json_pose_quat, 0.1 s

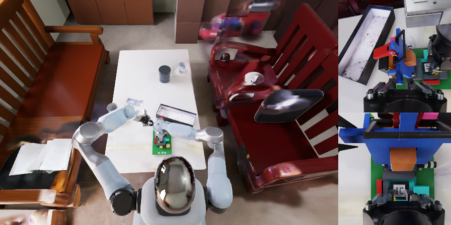R 493 57 47, 12 0 -99, -2 -100 0, 25. L 577 118 154, 14 -50 -85, -98 2 -17, 21. Camera -90 32 1383, 53 -3 -85, -3 -100 2
{"right": {"position": [0.493, 0.057, 0.047], "rotation": [0.002, -0.998, 0.009, -0.061], "gripper": 0.025}, "left": {"position": [0.577, 0.118, 0.154], "rotation": [0.126, 0.656, -0.704, 0.240], "gripper": 0.021}}

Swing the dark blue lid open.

{"right": {"position": [0.492, 0.056, 0.049], "rotation": [0.006, -0.999, 0.009, -0.052], "gripper": 0.000}, "left": {"gripper": 0.020}}
